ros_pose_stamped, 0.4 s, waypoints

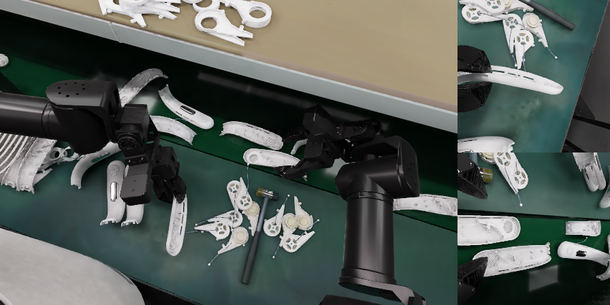R 473 -236 68, 0 64 -77, 100 0 1, 85. L 259 -25 86, -27 -28 -92, -42 90 -15, 10. Camera 146 -204 759, 38 13 -91, 33 -95 0
right_pose: {position: {x: 0.4727, y: -0.2364, z: 0.0683}, orientation: {x: -0.663, y: -0.666, z: -0.243, w: 0.240}}
right_gripper: {position: 0.0846}
left_pose: {position: {x: 0.2594, y: -0.0247, z: 0.0858}, orientation: {x: 0.199, y: -0.960, z: 0.111, w: 0.164}}
left_gripper: {position: 0.0099}

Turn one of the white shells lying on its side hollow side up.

right_pose: {position: {x: 0.4727, y: -0.2365, z: 0.0682}, orientation: {x: -0.663, y: -0.666, z: -0.243, w: 0.240}}
right_gripper: {position: 0.0850}
left_pose: {position: {x: 0.3083, y: -0.0630, z: 0.0739}, orientation: {x: 0.268, y: -0.910, z: 0.303, w: 0.094}}
left_gripper: {position: 0.0000}
